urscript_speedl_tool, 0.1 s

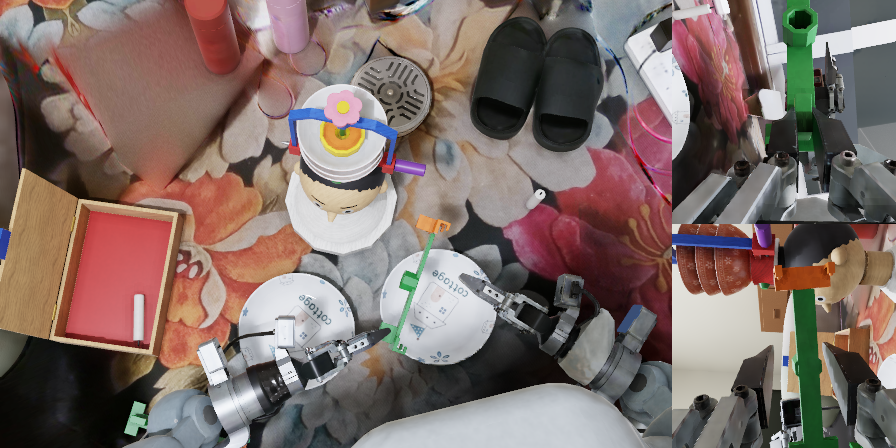R 178 1202 183, -85 0 53, 7 99 11, 34. L 64 1226 115, 91 -2 42, 5 -99 -16, 10. Camera 1436, 0 98 21, 100 0 0

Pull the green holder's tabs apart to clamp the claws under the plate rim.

speedl(in_tool([0.001, 0.000, -0.209, 0.00, 0.00, 0.00]), a=5) # right
rq_move(167) # right
speedl(in_tool([0.003, -0.024, 0.031, 0.60, -0.46, 1.09]), a=5) # left
rq_move(255) # left
